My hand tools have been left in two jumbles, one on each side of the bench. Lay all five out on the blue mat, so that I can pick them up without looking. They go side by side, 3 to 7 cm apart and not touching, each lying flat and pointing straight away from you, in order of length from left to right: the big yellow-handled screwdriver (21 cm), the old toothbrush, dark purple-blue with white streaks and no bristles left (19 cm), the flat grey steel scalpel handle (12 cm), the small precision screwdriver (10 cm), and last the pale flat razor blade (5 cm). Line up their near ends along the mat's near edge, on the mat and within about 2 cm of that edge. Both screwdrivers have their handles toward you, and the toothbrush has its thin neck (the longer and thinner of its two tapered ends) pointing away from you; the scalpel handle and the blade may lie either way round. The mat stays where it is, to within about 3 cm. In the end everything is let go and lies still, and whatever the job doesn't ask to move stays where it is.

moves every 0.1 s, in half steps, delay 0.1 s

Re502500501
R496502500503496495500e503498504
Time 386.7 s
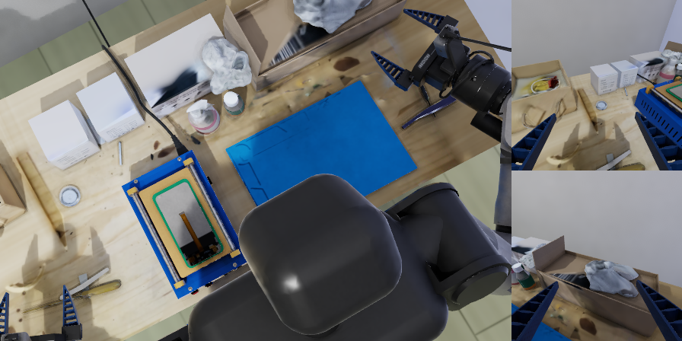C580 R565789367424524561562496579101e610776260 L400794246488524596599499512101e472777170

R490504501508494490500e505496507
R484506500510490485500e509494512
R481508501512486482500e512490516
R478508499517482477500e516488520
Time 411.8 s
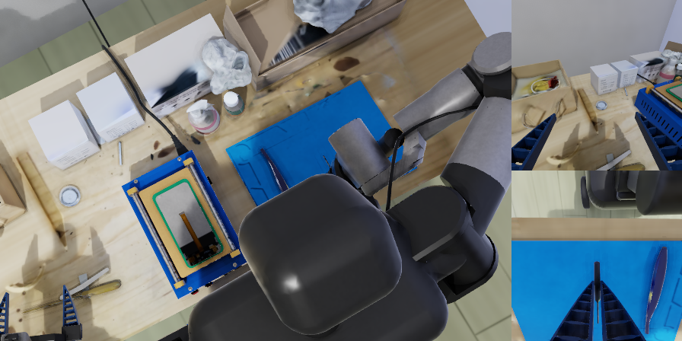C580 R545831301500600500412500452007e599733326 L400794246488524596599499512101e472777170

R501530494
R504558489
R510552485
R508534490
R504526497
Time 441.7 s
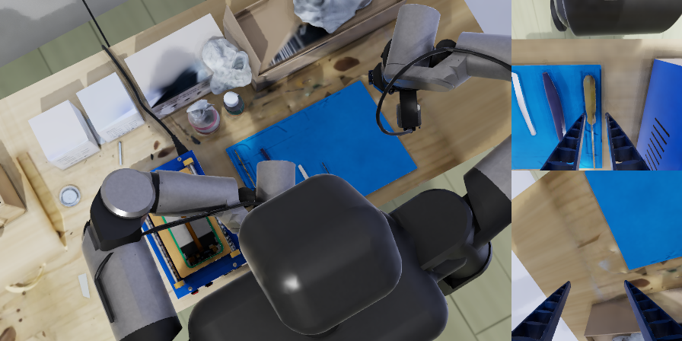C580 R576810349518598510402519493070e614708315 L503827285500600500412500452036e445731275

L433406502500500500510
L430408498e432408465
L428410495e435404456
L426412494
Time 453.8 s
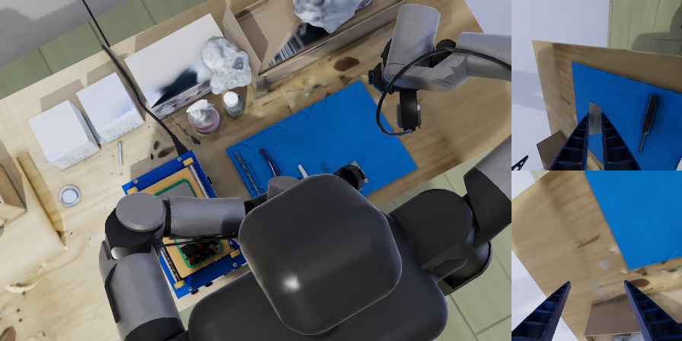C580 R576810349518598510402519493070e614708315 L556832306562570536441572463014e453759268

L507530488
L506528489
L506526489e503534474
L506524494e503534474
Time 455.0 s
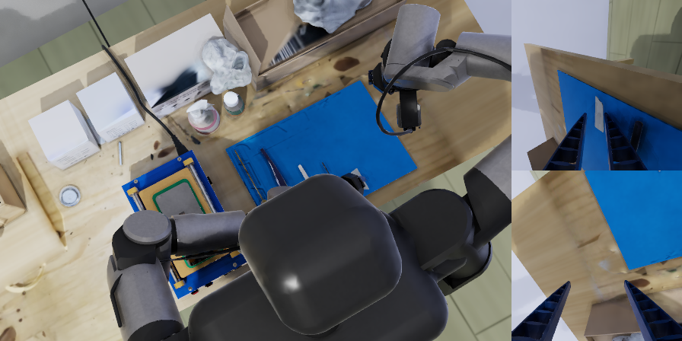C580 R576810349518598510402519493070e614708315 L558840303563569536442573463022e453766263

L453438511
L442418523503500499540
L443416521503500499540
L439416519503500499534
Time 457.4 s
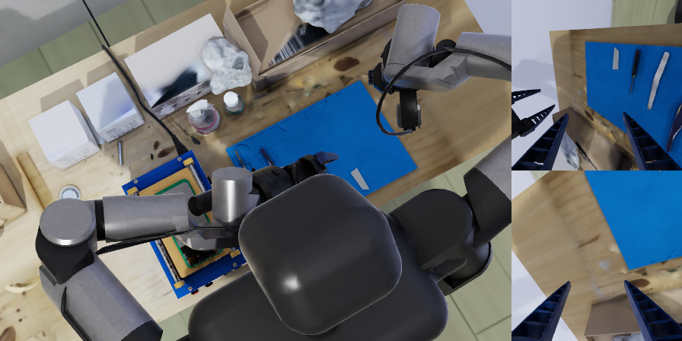C580 R576810349518598510402519493070e614708315 L535808306563569535442573463069e431740265

done
